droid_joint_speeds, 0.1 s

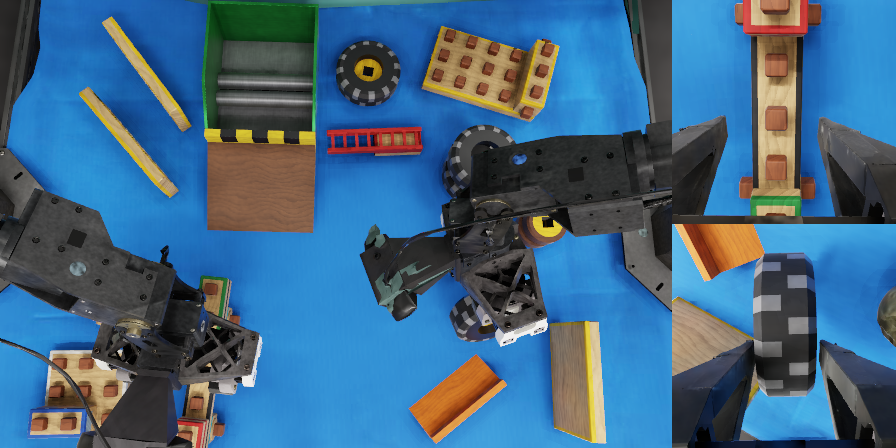R joints 3 7 23 23 75 -25, -89 -169 100, -36 -23 -90, 87 26 -41, 31. L joints -18 5 27 -23 56 91, -173 151 87, -34 3 -94, 9 100 -1, 48. Camera -134 11 681, 21 -2 -98, 1 -100 2

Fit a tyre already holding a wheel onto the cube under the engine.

[-0.38, 1.09, -0.91, 0.73, 0.91, -0.88, 0.71, 0.00, 0.00, 0.00, 0.00, 0.00, 0.00, 0.19]
